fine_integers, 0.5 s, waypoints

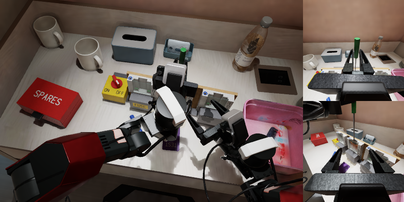R 353 -83 158, 73 68 -6, 68 -73 0, 75. L 417 -4 261, 100 -5 6, -5 -100 1, 14. Camera 46 -7 692, 49 10 -86, 21 -98 0
35298,-8323,15829,-18447,-7247,-17328,7525,41736,-416,26079,21210,-351,22560,1366

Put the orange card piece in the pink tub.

35302,-8321,15816,-18450,-7247,-17325,7626,42062,-494,24530,21322,-505,22537,0
